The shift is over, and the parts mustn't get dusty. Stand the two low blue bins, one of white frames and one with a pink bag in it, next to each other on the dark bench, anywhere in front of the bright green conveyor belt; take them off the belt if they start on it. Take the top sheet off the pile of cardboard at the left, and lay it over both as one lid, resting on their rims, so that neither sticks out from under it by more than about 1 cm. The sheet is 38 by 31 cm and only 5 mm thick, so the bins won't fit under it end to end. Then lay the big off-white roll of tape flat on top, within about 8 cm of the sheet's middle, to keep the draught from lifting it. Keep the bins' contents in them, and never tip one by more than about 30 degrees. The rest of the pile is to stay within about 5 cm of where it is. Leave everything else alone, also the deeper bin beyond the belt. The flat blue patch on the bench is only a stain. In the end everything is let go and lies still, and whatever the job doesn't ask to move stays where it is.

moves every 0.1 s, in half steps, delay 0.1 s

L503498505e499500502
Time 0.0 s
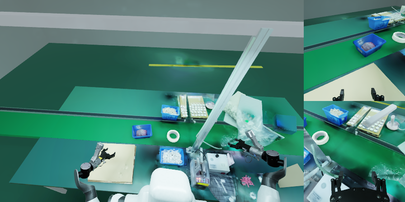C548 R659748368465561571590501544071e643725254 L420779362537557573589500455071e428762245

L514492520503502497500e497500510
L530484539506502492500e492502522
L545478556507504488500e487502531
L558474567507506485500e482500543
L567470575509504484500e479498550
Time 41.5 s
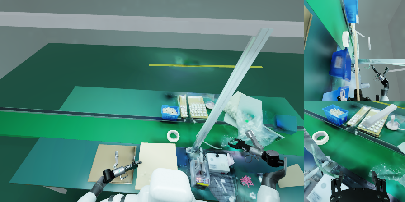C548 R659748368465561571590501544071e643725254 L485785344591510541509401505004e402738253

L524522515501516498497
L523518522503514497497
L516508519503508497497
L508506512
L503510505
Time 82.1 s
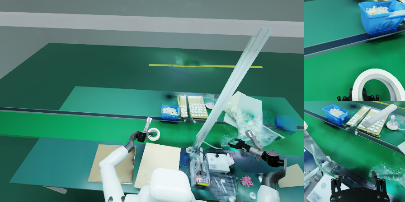C548 R659748368465561571590501544071e643725254 L498799419521578559594500467026e431737320

L516442453503520500490
L513468441500522500490
L514482436501522498490
L514496431500522500490
L516504425499524502490
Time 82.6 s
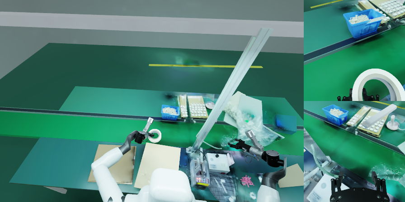C548 R659748368465561571590501544071e643725254 L502787406532576556587500451026e422732317

L511500449500516500490
L510500451500516500490
L515500439500522500490
L517502428498524499490
L508502450500516500490
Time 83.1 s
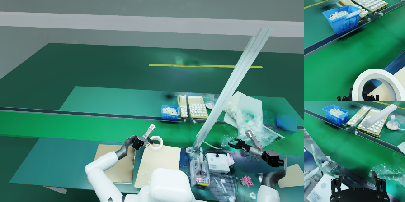C548 R659748368465561571590501544071e643725254 L505787390542576549577500436026e415730311

L510502451500516500490
L516500438500522500490
L518500426500524500490
L510500451498516499490e487502481
L510500451498516499490e489502483
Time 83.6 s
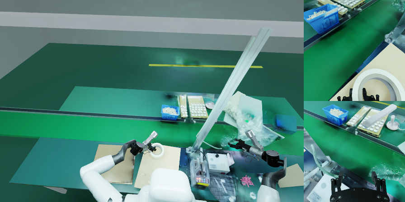C548 R659748368465561571590501544071e643725254 L509788376549577541564500423026e409727307

L515500439500520500490
L518500426500524500490
L511500449498516499490
L511500449498516499490
L514498443501518498490
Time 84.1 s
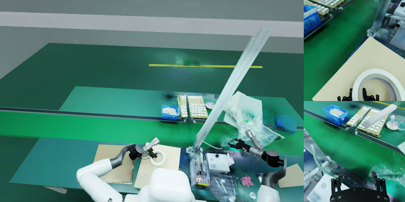C548 R659748368465561571590501544071e643725254 L512788361556577532550499414026e406726303

L515498442500518500490
L512500452500516500490
L507500470500510500490
L504508483500506500490
L503516487
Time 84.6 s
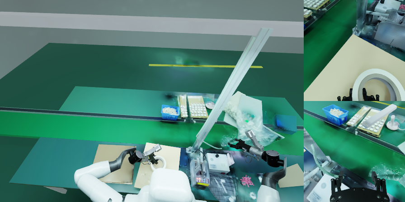C548 R659748368465561571590501544071e643725254 L514788350559577525539500408026e404725301

L503518487498504499490
L503516490
L502514491
L504512493500502500490
L502510494
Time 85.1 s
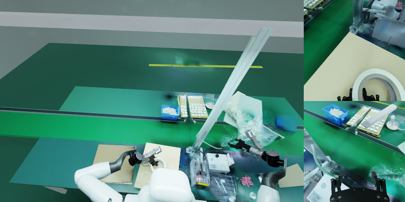C548 R659748368465561571590501544071e643725254 L515792348560577524537500407026e404725301

L504508493498504499490
L504508493
L504508495
L503504497
hold
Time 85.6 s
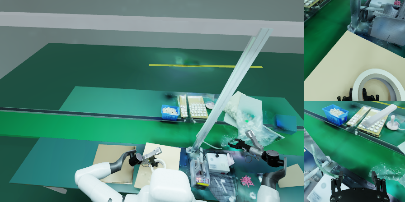C548 R659748368465561571590501544071e643725254 L515794347560577522535499406026e404726301

hold
hold
L501500498500500500521
L501502498500500500521
L501502498500500500518
L500500500500500500505
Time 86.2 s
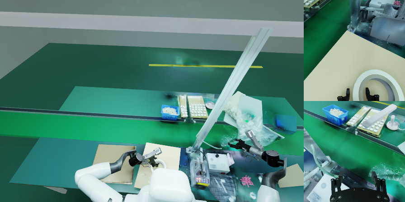C548 R659748368465561571590501544071e643725254 L515794347561576522535499406044e404726301

hold
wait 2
L485474496
L472448490
L467426499
L469416503
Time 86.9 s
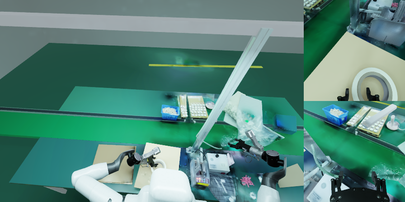C548 R659748368465561571590501544071e643725254 L512787345561577521535498406046e402722298

L481418516
L494424526
L499456520
L499484510
hold
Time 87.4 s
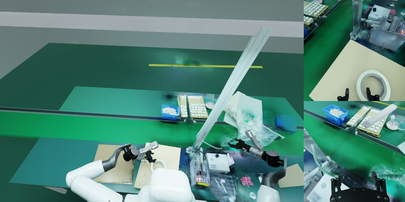C548 R659748368465561571590501544071e643725254 L509772348561576522535499406046e399716296

hold
hold
hold
hold
hold
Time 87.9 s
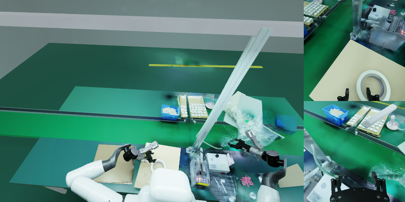C548 R659748368465561571590501544071e643725254 L509771348561576522535499406046e399716296

hold
hold
hold
hold
hold
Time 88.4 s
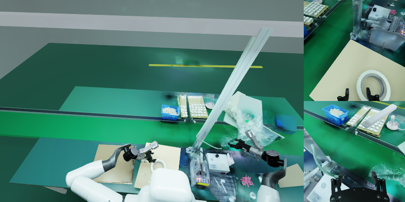C548 R659748368465561571590501544071e643725254 L509771348561576522535499406046e399716296

hold
hold
hold
hold
hold
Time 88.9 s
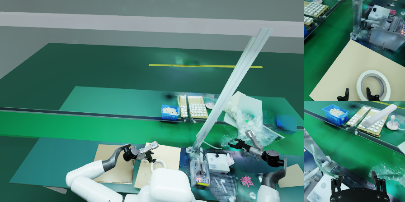C548 R659748368465561571590501544071e643725254 L509771348561576522535499406046e399716296

done
